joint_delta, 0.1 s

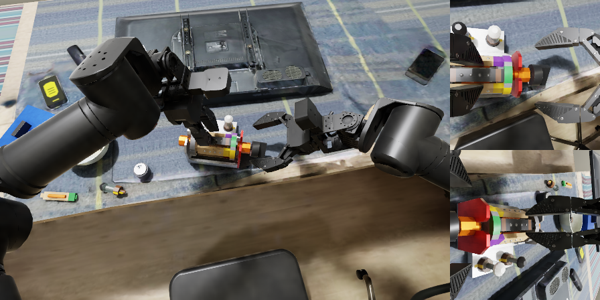R joints -40 -67 47 -123 -54 35 30, 438 -85 83, 23 75 -62, 95 -30 0, 100. L joints -90 32 -83 -96 20 45 -76, 466 15 125, -8 -33 -94, -95 30 -3, 29. Camera 184 30 691, 38 -7 -92, -17 -98 0

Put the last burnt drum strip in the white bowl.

R500500500500500500500501 L500503502500500502501501
